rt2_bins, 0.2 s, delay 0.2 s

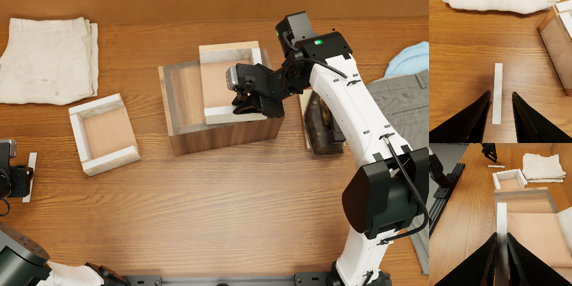R 367 -29 210, -7 71 -71, 100 9 0, 17. L 277 494 54, 55 -1 -84, 1 -100 2, 36. Camera 27 23 907, 35 0 -94, -2 -100 -1

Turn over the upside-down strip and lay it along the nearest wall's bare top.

0 129 128 128 128 128 128 251 128 128 128 128 128 128 158
